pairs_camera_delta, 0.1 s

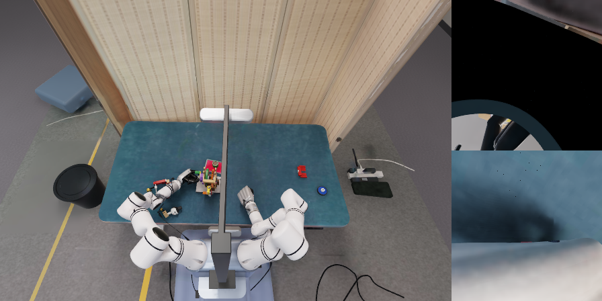R 131 287 1356, 7 50 86, -54 -71 45, 25, tips -24 96 121, -43 116 146, -35 73 84, -48 74 69, -61 80 56. L -141 162 1343, 97 -16 -19, 5 -61 79, 0, tips 21 96 103, 51 105 132, 44 73 82, 57 75 69, 70 80 55. Camera 1303, 1 -54 -84

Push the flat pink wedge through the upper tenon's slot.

R: position x=+1 y=+0 z=+0 rotation rx=+0.0 ry=+0.1 rz=+0.0 grip=-9 thumb thumb_x=+1 thumb_y=+2 thumb_z=-3 index index_x=+0 index_y=-3 index_z=-1 | L: position x=+0 y=+0 z=+0 rotation rx=-0.1 ry=-0.1 rz=+0.0 index index_x=+0 index_y=+0 index_z=+0
